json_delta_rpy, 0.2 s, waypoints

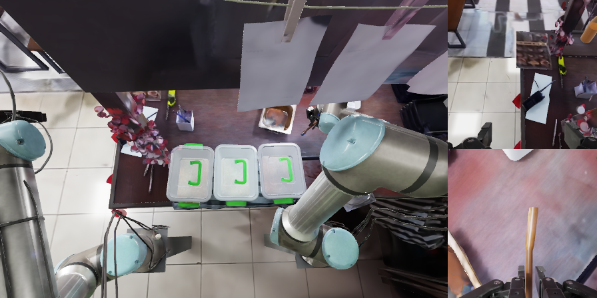R 518 -406 116, 1 -2 -100, -78 -63 1, 17. L 366 557 523, 46 -1 -89, 0 -100 1, 88. Camera 47 20 1094, 35 0 -94, -2 -100 0

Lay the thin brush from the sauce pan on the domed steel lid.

{"right": {"position": {"x": -24.9, "y": -26.1, "z": 0.5}, "rotation": {"roll": -0.1, "pitch": -0.5, "yaw": -2.5}, "grip": 0.00}}
